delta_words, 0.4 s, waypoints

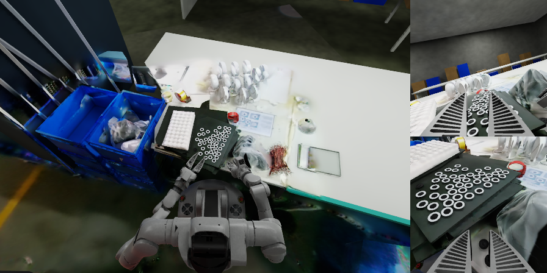R 138 1299 622, -27 66 70, 94 2 34, 33. L -59 1221 629, 54 -8 84, 82 27 -50, 39. Camera 1376, -2 84 54, 100 3 0

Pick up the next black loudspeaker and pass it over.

R right 9 down 13 near 4 tipnear 1 cw 3 tipright 1 open 1 L right 0 open 1
